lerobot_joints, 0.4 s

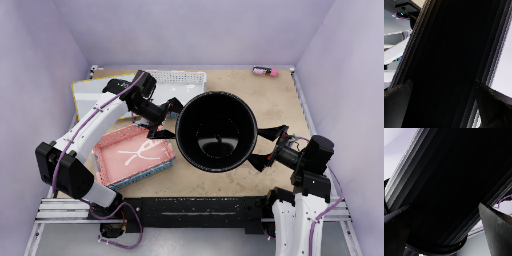R joints -19 26 31 -35 -66 91, 169 -182 257, 64 74 -20, -48 18 -86, 92. L joints -25 90 85 -69 45 -104, 228 37 255, -15 -72 -67, 96 -28 9, 89. Camera -110 11 857, 48 -1 -87, 0 -100 0
{"right_j1.pos": -18.8, "right_j2.pos": 25.5, "right_j3.pos": 31.2, "right_j4.pos": -34.6, "right_j5.pos": -65.7, "right_j6.pos": 91.4, "right_grip.pos": 99, "left_j1.pos": -25.4, "left_j2.pos": 89.7, "left_j3.pos": 85.1, "left_j4.pos": -69.5, "left_j5.pos": 45.3, "left_j6.pos": -103.6, "left_grip.pos": 95}

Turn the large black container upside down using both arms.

{"right_j1.pos": -12.6, "right_j2.pos": 18.3, "right_j3.pos": 26.6, "right_j4.pos": -8.3, "right_j5.pos": -64.9, "right_j6.pos": 97.5, "right_grip.pos": 99, "left_j1.pos": -24.1, "left_j2.pos": 82.8, "left_j3.pos": 79.2, "left_j4.pos": -57.2, "left_j5.pos": 60.1, "left_j6.pos": -91.9, "left_grip.pos": 95}
